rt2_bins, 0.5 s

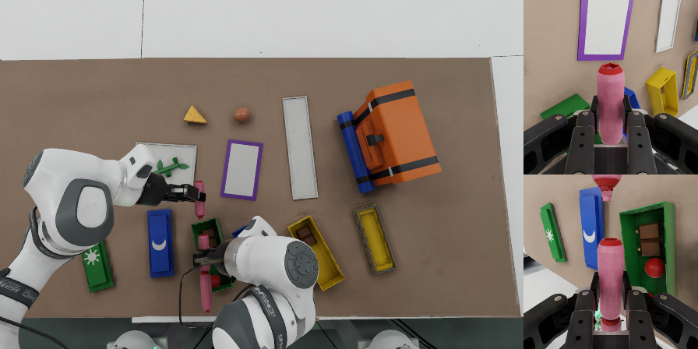R 345 139 141, -4 62 -79, 5 -78 -62, 26. L 483 160 140, -12 -62 -78, 3 -78 62, 25. Camera 450 -11 870, 12 1 -99, -1 -100 -1

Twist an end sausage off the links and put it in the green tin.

0 128 128 128 128 128 128 255 128 128 128 128 128 128 255
